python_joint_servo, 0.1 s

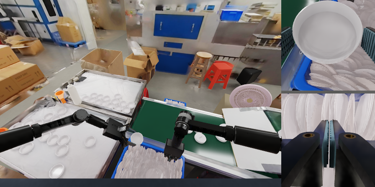R joints -32 63 -84 62 73 81, 383 -174 44, 1 -1 -100, -33 -94 0, 1. L joints 29 50 -77 56 -46 -101, 462 43 158, -1 -74 -67, -100 -1 2, 78. Torso joints 324. Base. Camera 107 0 838, 76 1 -65, 0 -100 -1
right.servo_j([-0.556, 1.097, -1.472, 1.081, 1.282, 1.407])
right.gripper.move(0.001)
left.servo_j([0.505, 0.872, -1.348, 0.970, -0.796, -1.757])
left.gripper.move(0.078)
torso.move(0.324)
base.move(0.000, 0.000, 0.000)

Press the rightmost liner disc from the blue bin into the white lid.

right.servo_j([-0.533, 1.084, -1.501, 1.099, 1.304, 1.406])
right.gripper.move(0.000)
left.servo_j([0.514, 0.872, -1.343, 0.935, -0.795, -1.712])
left.gripper.move(0.066)
